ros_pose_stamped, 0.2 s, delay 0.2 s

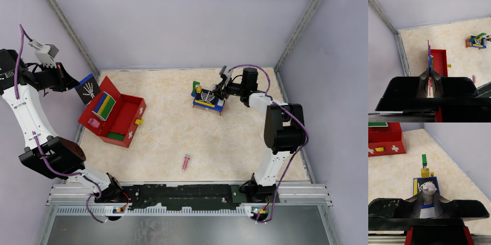R 477 -145 136, 45 85 -27, 89 -46 2, 27. L 383 432 321, 79 -32 -53, -27 -95 16, 4. Camera -107 -19 862, 48 3 -88, 0 -100 -3
right_pose: {position: {x: 0.4771, y: -0.1448, z: 0.1355}, orientation: {x: -0.678, y: -0.422, z: -0.519, w: 0.306}}
right_gripper: {position: 0.0269}
left_pose: {position: {x: 0.3829, y: 0.4322, z: 0.3213}, orientation: {x: 0.871, y: -0.083, z: 0.464, w: 0.137}}
left_gripper: {position: 0.0038}

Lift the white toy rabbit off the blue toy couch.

right_pose: {position: {x: 0.5209, y: -0.2413, z: 0.1128}, orientation: {x: -0.780, y: -0.268, z: -0.535, w: 0.184}}
right_gripper: {position: 0.0000}
left_pose: {position: {x: 0.3821, y: 0.4386, z: 0.3002}, orientation: {x: 0.873, y: -0.077, z: 0.465, w: 0.123}}
left_gripper: {position: 0.0000}
